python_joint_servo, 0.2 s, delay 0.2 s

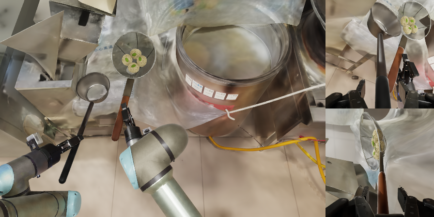R joints 128 -11 89 -260 -110 -97, 559 186 671, 95 31 2, 6 -11 -99, 52. L joints 91 -83 163 -212 -111 150, 358 345 792, 63 -36 -69, 17 -80 58, 59. Camera 64 -17 1681, 44 3 -90, 1 -100 -2
right.servo_j([2.230, -0.185, 1.549, -4.545, -1.917, -1.697])
right.gripper.move(0.052)
left.servo_j([1.582, -1.457, 2.843, -3.700, -1.944, 2.616])
left.gripper.move(0.059)

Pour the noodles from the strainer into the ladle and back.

right.servo_j([2.244, -0.176, 1.505, -4.505, -1.931, -1.697])
right.gripper.move(0.000)
left.servo_j([1.530, -1.368, 2.873, -3.828, -1.909, 2.575])
left.gripper.move(0.006)
